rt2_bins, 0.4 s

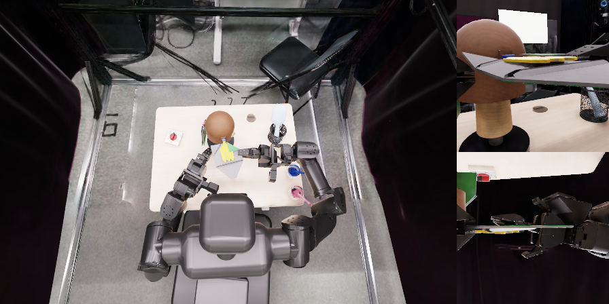R 396 -81 202, 9 100 0, -1 0 100, 2. L 415 65 190, 85 -50 -20, -17 10 -98, 0. Camera 25 1 1270, 33 -2 -94, -4 -100 1

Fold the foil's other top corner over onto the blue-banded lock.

0 128 128 128 128 128 128 255 130 124 154 141 150 129 255
